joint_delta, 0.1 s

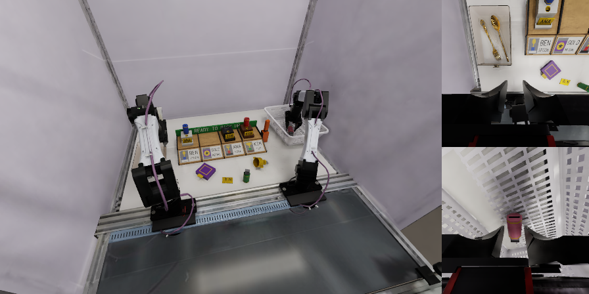R joints -21 130 105 -52 0 0, 429 -472 31, 21 -8 -97, -35 -93 0, 50. L joints 9 55 66 -66 6 8, 209 327 227, 58 0 -81, 0 -100 0, 38. Camera -432 176 756, 72 -14 -68, -19 -98 0

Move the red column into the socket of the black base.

R500493520471500499501 L500500500500500500501
